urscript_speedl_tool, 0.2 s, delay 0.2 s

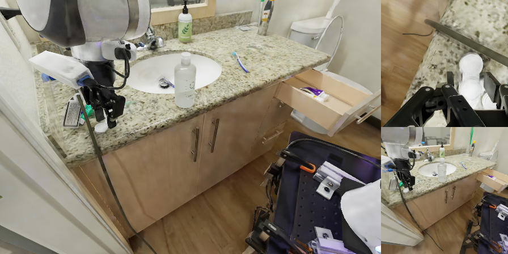R -215 345 362, -9 98 -17, -84 1 54, 44. Camera 366, 2 71 71, 100 -3 0

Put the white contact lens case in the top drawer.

speedl(in_tool([0.000, 0.000, 0.000, 0.00, 0.00, 0.00]), a=5)
rq_move(128)
